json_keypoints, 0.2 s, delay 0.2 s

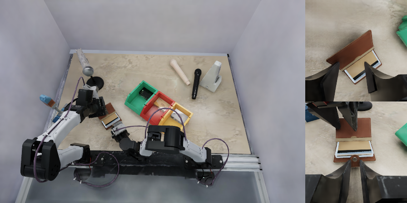R 173 170 35, 81 58 -8, 58 -81 1, 20. L 247 251 57, 54 -14 -83, 11 -97 23, 51. Camera -164 -41 950, 48 1 -88, 2 -100 1
{"right": {"points": [75.9, 100.3, 44.3, 162.0, 185.7, 35.1, 184.9, 153.6, 35.4]}, "left": {"points": [183.1, 267.0, 156.6, 251.2, 216.4, 64.7, 243.5, 284.8, 48.5]}}

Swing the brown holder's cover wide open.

{"right": {"points": [73.6, 99.9, 44.1, 164.2, 179.0, 35.1, 178.7, 158.4, 35.4]}, "left": {"points": [184.9, 269.7, 157.6, 253.4, 218.7, 66.4, 246.5, 286.3, 50.1]}}
